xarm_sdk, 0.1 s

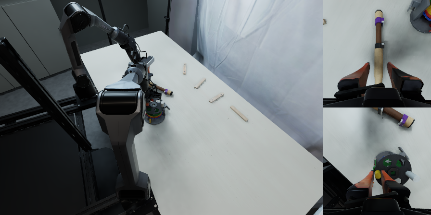R 209 22 102, 9 10 -99, 76 -65 0, 15. L 321 226 44, 20 -37 -91, -89 -45 -1, 44. Camera 14 -423 688, 33 51 -79, 84 -54 1
right.set_servo_cartesian([208.5, 22.3, 101.7, 179.9, -7.8, 49.7])
right.set_gripper_position(126)
left.set_servo_cartesian([320.6, 225.6, 44.4, -179.1, -24.5, -63.8])
left.set_gripper_position(377)

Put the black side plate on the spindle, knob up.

right.set_servo_cartesian([208.8, 21.6, 99.4, 179.7, -7.9, 49.7])
right.set_gripper_position(0)
left.set_servo_cartesian([320.7, 225.7, 44.1, -179.2, -24.5, -63.8])
left.set_gripper_position(371)
